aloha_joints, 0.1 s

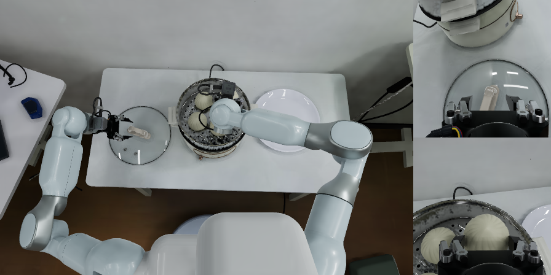R joints 28 66 -73 92 141 -2 72, 612 -49 239, 57 -9 -82, -16 -99 -1, 71. L joints 35 -34 -8 -79 5 -4 78, 507 348 150, 21 -47 -86, -97 0 -24, 60. Camera 76 22 1345, 32 1 -95, 2 -100 -1
[0.607, -0.593, -0.146, -1.378, 0.095, -0.064, 1.366, 0.67, 0.484, 1.154, -1.277, 1.604, 2.452, -0.029, 1.260, 0.79]

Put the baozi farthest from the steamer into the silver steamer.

[0.390, -0.638, 0.056, -1.237, 0.132, -0.144, 1.457, 0.64, 0.428, 1.194, -1.306, 1.557, 2.419, 0.014, 1.238, 0.76]
